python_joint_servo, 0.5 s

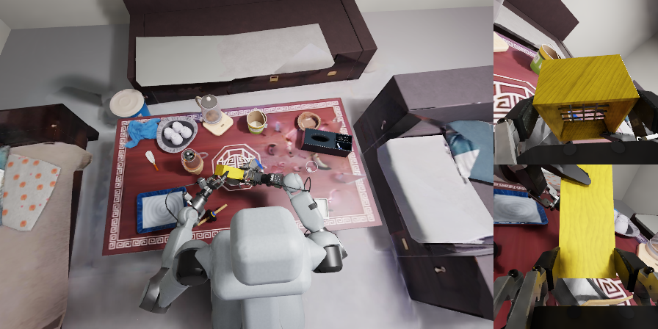R joints -62 68 12 103 -3 -5 -52, 426 60 213, 35 87 -33, 93 -27 26, 56. L joints 86 -56 -24 -107 -71 9 24, 441 134 235, 77 -63 -8, -37 -55 75, 86. Camera 0 40 1411, 37 -2 -93, -7 -100 0
right.servo_j([-1.077, 1.180, 0.203, 1.799, -0.055, -0.084, -0.903])
right.gripper.move(0.056)
left.servo_j([1.508, -0.977, -0.411, -1.873, -1.236, 0.157, 0.426])
left.gripper.move(0.086)

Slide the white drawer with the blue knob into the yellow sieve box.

right.gripper.move(0.021)
left.servo_j([1.508, -0.975, -0.410, -1.874, -1.236, 0.153, 0.425])
left.gripper.move(0.045)
